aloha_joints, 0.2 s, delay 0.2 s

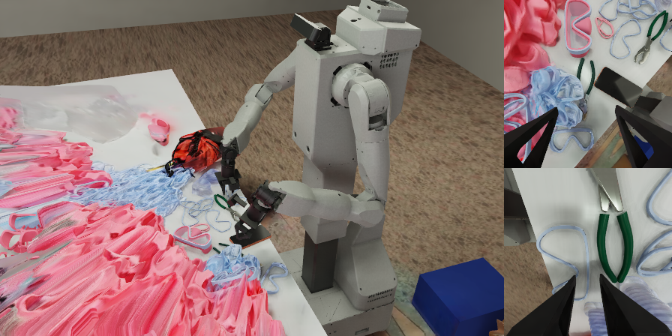R joints -18 -46 53 110 41 -52 78, 403 -152 23, 2 1 -100, 100 -2 2, 37. L joints -5 12 6 -119 -65 48 99, 456 239 146, 28 -32 -91, -73 -68 1, 89. Camera 875 1506 1325, -27 -78 -56, -94 33 0
[-0.094, 0.209, 0.097, -2.075, -1.138, 0.833, 1.736, 0.99, -0.322, -0.795, 0.933, 1.920, 0.708, -0.912, 1.365, 0.41]

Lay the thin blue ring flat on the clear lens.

[-0.094, 0.209, 0.097, -2.075, -1.138, 0.833, 1.736, 1.00, -0.325, -0.791, 0.937, 1.913, 0.700, -0.905, 1.381, 0.43]
